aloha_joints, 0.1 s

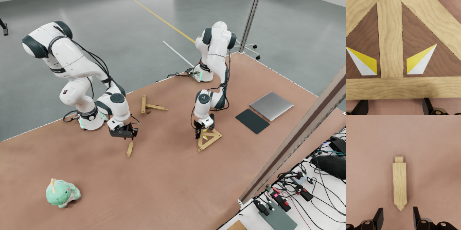R joints 48 -12 -25 -163 -11 152 69, 323 -373 101, 0 0 -100, -60 -80 0, 45. L joints -33 43 -13 -99 13 141 -102, 479 67 8, -1 -1 -100, 77 -63 0, 75. Camera 1061 -512 1104, -56 36 -75, 53 85 1
[-0.573, 0.754, -0.223, -1.725, 0.225, 2.452, -1.787, 0.84, 0.829, -0.215, -0.441, -2.849, -0.192, 2.651, 1.212, 0.51]

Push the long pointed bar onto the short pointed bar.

[-0.576, 0.745, -0.217, -1.733, 0.228, 2.453, -1.788, 0.85, 0.829, -0.215, -0.441, -2.849, -0.192, 2.651, 1.212, 0.50]
